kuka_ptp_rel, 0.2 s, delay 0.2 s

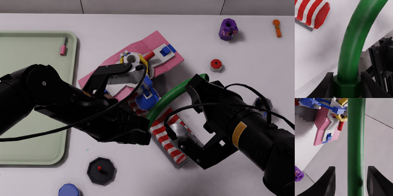R joints 51 67 -43 -55 22 -53, 269 -81 273, 73 44 -52, 19 59 78, 30. L joints -33 85 -57 -45 54 7, 201 22 222, -6 -65 -75, -26 -72 64, 25. Camera -28 -8 864, 43 2 -90, 2 -100 -1

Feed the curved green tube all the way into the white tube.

R: PTP_REL {A1 -0.59, A2 1.09, A3 0.03, A4 -2.18, A5 -1.07, A6 2.03}
R: GRIP(30.5)
L: GRIP(14.6)
